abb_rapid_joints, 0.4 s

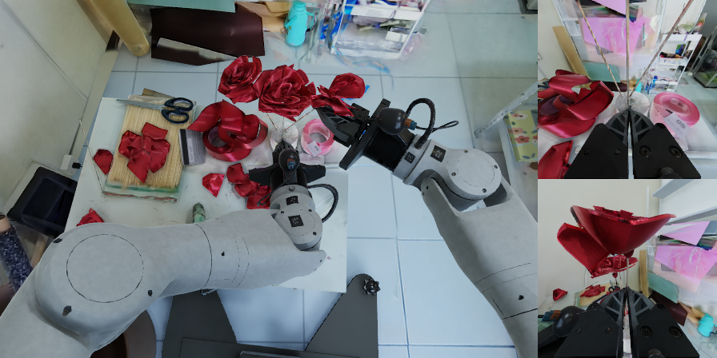R joints -50 -62 40 -58 47 -9 43, 586 -13 209, 47 88 -7, 88 -48 -7, 2. L joints 25 -84 31 -63 -109 -31 61, 582 42 57, 88 16 -45, 18 -98 0, 0. Camera 269 41 734, 32 3 -95, 11 -99 1
T_ROB_R: MoveAbsJ [-50.2,-61.5,40.3,-58.2,47.3,-8.8,42.9], vmax, fine, tool0;
T_ROB_R: g_MoveTo 1.6;
T_ROB_L: MoveAbsJ [25.4,-83.8,31.3,-63.5,-109.2,-31.3,60.7], vmax, fine, tool0;
T_ROB_L: g_MoveTo 0.0;

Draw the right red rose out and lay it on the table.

T_ROB_R: MoveAbsJ [-50.4,-60.8,40.7,-59.6,47.6,-8.1,42.6], vmax, fine, tool0;
T_ROB_R: g_MoveTo 0.0;
T_ROB_L: MoveAbsJ [25.7,-83.7,31.2,-63.7,-109.5,-31.1,60.8], vmax, fine, tool0;
